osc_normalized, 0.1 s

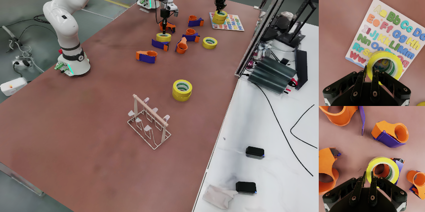R 326 114 66, 12 -20 -97, 35 -91 23, 21. L 618 684 86, -1 1 -100, 79 -61 -1, 22. Camera 851 -1134 873, -22 55 -80, 89 45 6

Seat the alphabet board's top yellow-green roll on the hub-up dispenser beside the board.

[0.003, -0.005, 0.000, 0.023, 0.010, -0.001, 0.99, -0.055, -0.032, 0.061, -0.018, -0.011, -0.043, 1.00]
